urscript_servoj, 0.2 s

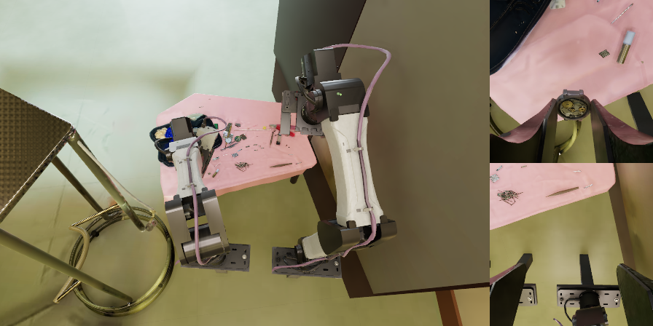R joints 13 86 110 -87 6 12, 275 -85 302, 48 1 -88, 1 -100 -1, 87. L joints 20 78 49 -39 8 38, 257 231 66, 39 -1 -92, -31 -94 -12, 32. Camera -136 42 906, 46 3 -89, 7 -100 0
servoj([0.2280, 1.4933, 1.9247, -1.5168, 0.1035, 0.2055]) # right
rq_move(0) # right
servoj([0.3435, 1.3626, 0.8551, -0.6885, 0.1431, 0.6667]) # left
rq_move(162) # left

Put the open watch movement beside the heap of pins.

servoj([0.2098, 1.3238, 0.8856, -0.7007, 0.0945, 0.4567]) # left
rq_move(255) # left
